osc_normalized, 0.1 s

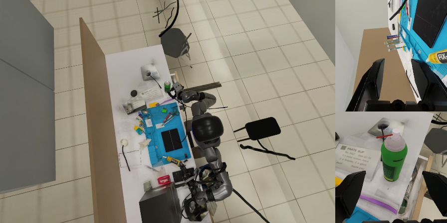R 89 -380 128, 37 -78 -51, -90 -43 1, 81. L 170 151 148, 25 -95 -20, -1 21 -98, 39. Camera 243 95 1121, -7 -30 -95, -97 24 0

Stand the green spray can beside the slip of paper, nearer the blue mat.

done
